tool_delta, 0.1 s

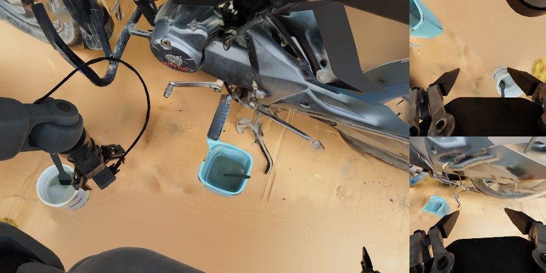R 386 839 38, 10 61 79, 99 1 -13, 101. L -252 975 229, 11 99 -10, -75 2 -66, 101. Camera 1214, 0 94 33, 100 0 0

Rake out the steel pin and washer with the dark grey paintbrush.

L484525512487488531486
